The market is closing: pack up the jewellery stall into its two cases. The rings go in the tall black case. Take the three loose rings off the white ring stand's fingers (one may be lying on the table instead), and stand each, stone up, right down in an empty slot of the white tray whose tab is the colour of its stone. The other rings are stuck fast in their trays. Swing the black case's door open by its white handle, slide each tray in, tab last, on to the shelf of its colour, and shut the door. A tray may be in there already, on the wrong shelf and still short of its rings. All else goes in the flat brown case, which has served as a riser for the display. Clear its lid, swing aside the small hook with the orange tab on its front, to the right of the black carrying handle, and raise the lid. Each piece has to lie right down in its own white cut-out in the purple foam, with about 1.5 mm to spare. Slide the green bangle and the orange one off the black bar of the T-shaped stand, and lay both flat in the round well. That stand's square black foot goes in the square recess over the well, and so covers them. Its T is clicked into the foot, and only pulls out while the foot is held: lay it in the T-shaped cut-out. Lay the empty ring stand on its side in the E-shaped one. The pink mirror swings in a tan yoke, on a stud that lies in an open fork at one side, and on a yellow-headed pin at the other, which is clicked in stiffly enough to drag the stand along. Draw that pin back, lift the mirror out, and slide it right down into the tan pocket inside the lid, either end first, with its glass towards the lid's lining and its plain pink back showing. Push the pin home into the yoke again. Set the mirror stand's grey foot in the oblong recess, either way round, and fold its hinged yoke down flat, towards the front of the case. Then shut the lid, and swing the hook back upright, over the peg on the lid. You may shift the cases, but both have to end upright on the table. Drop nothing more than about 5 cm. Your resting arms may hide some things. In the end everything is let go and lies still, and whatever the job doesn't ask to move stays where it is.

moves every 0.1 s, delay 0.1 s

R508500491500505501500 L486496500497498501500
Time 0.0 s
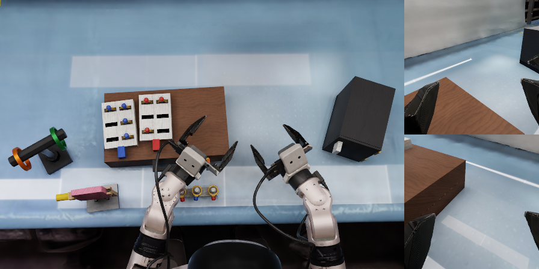C575 R542714313454527585586490550084e568705229 L515705315563503577577502437084e471710234

R516499482501510502500 L471492499495496503500
R517496482502511502500 L469490499494495503500
R518491486503512501495 L467489499494495502500
R520491487504513501495 L464490499493495502500
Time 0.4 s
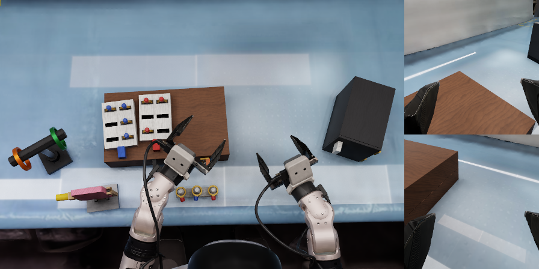C575 R547715307463527589591492540082e566705220 L506703314559510580580502440084e467710234

R523494484503515502500 L457490499492494503500
R517494489503510501500 L470493499494495502500
R516493492503510501484 L469493499494495502500
R519494491502512501484 L465493499494495502500
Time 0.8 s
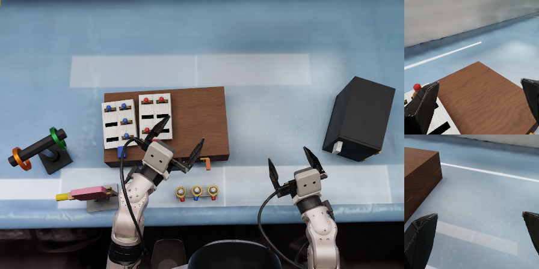C575 R553714303475525594596493527076e563704214 L495701314555518582583500444084e463708234

R523496488502515502491 L457491499493493503500
R516495492502510501500 L469493499495495501500
R516495494502510501483 L469494499495495502500
R518495494502512501483 L464495499494495503500
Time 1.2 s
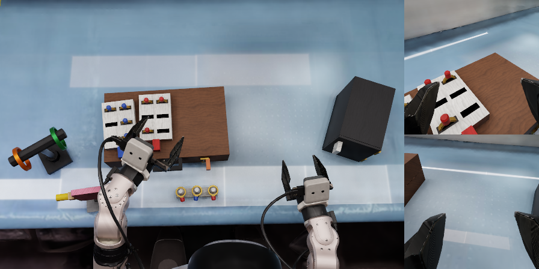C575 R559714300488523597599495513061e560704210 L484699314549526583586499449084e458706236

R522497492502515502491 L456493499493493504500
R515497494502510501500 L468495499495495501500
R516497496501510500488 L467497500494494501500
R518497497501511500488 L463497500493494502500
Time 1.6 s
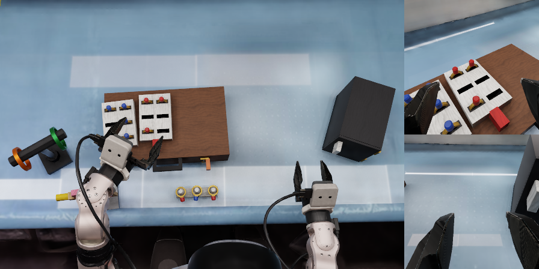C575 R565713298501522598600497499046e557704208 L473698313544534583589500454084e452703237

R522498497501514501493 L454496499492493504500
R515499497500510501500 L467497499495494502500
R513498499500509501500 L466497499495494501500
R514498500501509501500 L463497500495495501500
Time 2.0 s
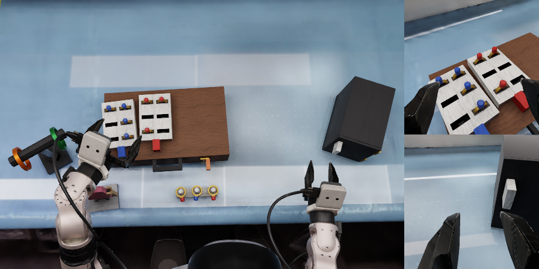C575 R571712297514521597599498486037e555704208 L461698313537542583591500459084e446699238

R514499500501509501500 L459496500495495502500
R517500502500511501500 L458496500498496500500
R519500505500513502500 L455496499500497500500
R516501504500511502500 L463496499501497500500
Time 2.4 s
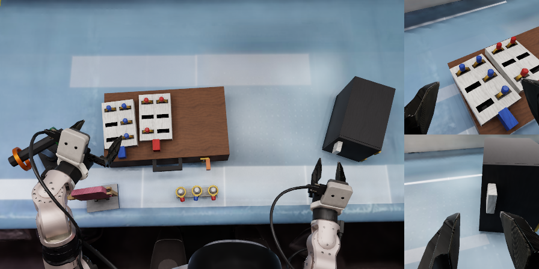C575 R576711298525519595597500474037e553705210 L450698313534548581592499461084e442694238

R509503500499506501500 L461496500502497500500
R503503498 L461497500
R500502499 L456497500502498501500
L464496499
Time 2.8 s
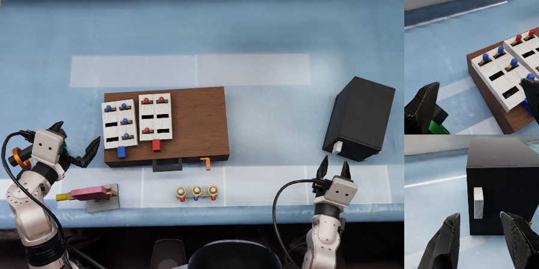C575 R579711299532520593595501468037e552707212 L438699313534548581592498462084e439691236

L469496499
L474495500
L477495500502498501500
L480496500
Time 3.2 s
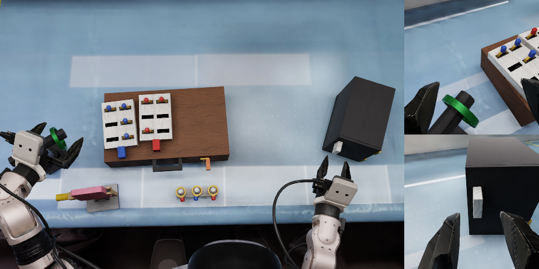C575 R579712299532520593594501467037e552706212 L430700312534547581593498462084e437688237

L484496499
L485495500
L486494500
L485494500
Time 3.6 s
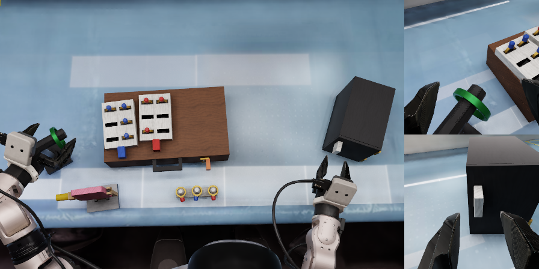C575 R579712299532520593595501467037e552706212 L426700312534547581593499462084e436686238

L486494499
L489494500
L492493500
L494493500
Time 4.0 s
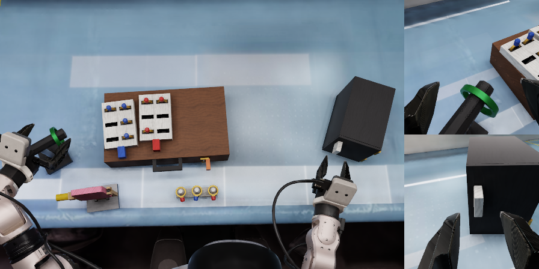C575 R579712299532520593595501467037e552706212 L423701312534548581593498462084e436686238

L495492500
L495492500
L495492500
L496494500
